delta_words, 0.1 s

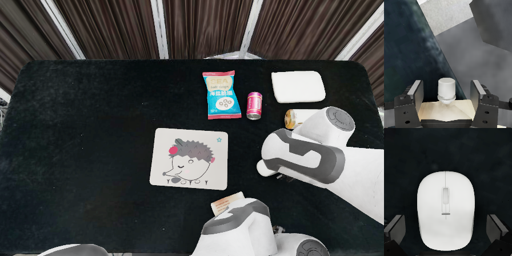R 276 846 209, -17 98 -7, 35 -1 -94, 85. L 218 846 -50, -1 100 -1, -44 -1 -90, 49. Camera 874, 0 93 37, 100 0 0

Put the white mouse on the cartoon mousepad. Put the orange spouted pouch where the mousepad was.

R right 1 down 6 away 1 tipright 1 close 40 L down 6 tipaway 0 close 40
